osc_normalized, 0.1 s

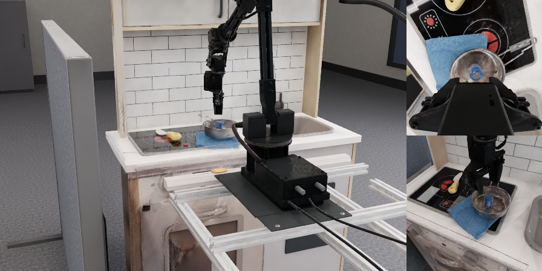R 304 -10 152, 6 -3 -100, 92 -38 7, 37. Camera -810 433 454, 90 -32 -30, -34 -94 0

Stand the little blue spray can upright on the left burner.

[-0.005, -0.006, -0.021, -0.001, 0.028, 0.004, -0.42]
